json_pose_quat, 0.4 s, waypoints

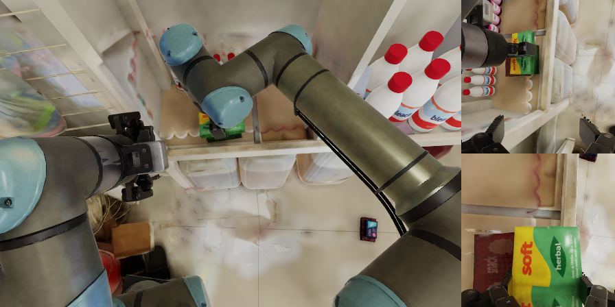R 513 220 584, 3 -14 -99, -98 -22 0, 71. L 339 318 774, 44 -1 -90, -88 -22 -43, 88. Camera 177 108 1241, 35 11 -93, 12 -99 -7
{"right": {"position": [0.513, 0.220, 0.584], "rotation": [0.044, 0.779, -0.623, 0.054], "gripper": 0.071}, "left": {"position": [0.339, 0.318, 0.774], "rotation": [0.139, -0.759, 0.610, -0.181], "gripper": 0.088}}

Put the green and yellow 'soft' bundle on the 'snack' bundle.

{"right": {"position": [0.537, 0.229, 0.577], "rotation": [0.045, 0.783, -0.618, 0.052], "gripper": 0.031}}
